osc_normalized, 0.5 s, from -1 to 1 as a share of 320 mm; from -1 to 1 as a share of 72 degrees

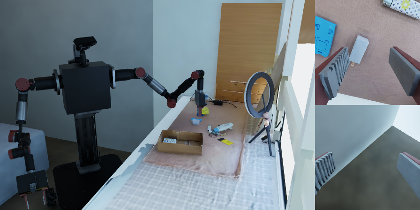R 607 -390 -91, 74 2 -68, 0 -100 -3, 70. L 304 748 96, 4 -1 -100, 94 -35 5, 45. Base. Head 28 46. Camera 1875 -319 843, -85 40 -34, 42 91 0

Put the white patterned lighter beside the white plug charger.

[0.000, 0.000, 0.000, 0.000, 0.000, 0.000, -1.00, 0.133, 0.083, -0.068, -0.039, -0.006, 0.525, -0.28, 0.000, 0.000, 0.000, 0.000, 0.000]
